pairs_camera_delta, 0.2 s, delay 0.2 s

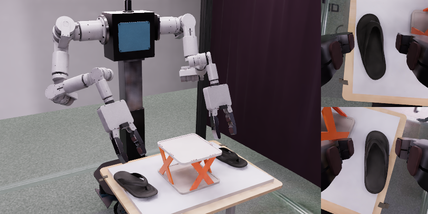R -128 240 1621, 41 91 -9, -71 26 -66, 101. L 365 157 1885, 21 98 -3, -86 17 -48, 102. Base. Head 0 48. Camera 949, 0 -94 -34

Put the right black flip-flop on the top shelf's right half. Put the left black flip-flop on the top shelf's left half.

R: position x=+7 y=+62 z=+3 rotation rx=-1.8 ry=+0.3 rz=-1.4 | L: position x=+6 y=+58 z=+12 rotation rx=-2.1 ry=+0.6 rz=-1.0 | base forward=+0 left=+0 turn_left=+0.0 | head pan=+0.0 tilt=-0.1
